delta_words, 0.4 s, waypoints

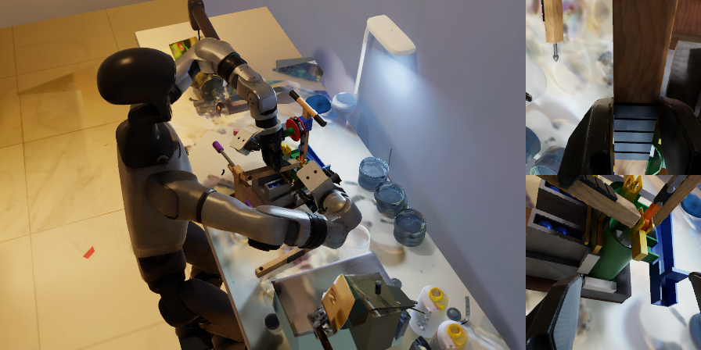R 112 869 757, -27 44 85, 77 -43 47, 59. L 26 877 809, 15 94 -30, -55 33 77, 22. Camera 1028, 0 75 67, 100 0 0

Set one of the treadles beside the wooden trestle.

R right 0 tipaway 0 open 1 L down 4 near 1 tipaway 4 close 22
